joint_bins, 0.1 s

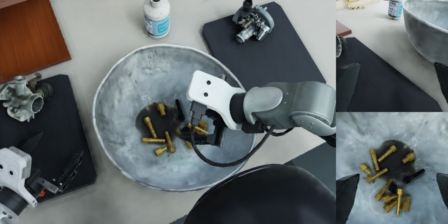R joints -41 -50 14 -31 66 75 4, 285 -62 91, 45 58 -68, 80 -60 1, 81. L joints -17 38 8 8 -27 15 -60, 323 167 78, 61 -76 -23, -77 -64 9, 81. Camera 83 60 690, 34 -14 -93, -38 -93 0

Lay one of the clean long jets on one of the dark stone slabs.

126 129 132 130 127 127 128 255 128 128 128 128 128 128 128 255
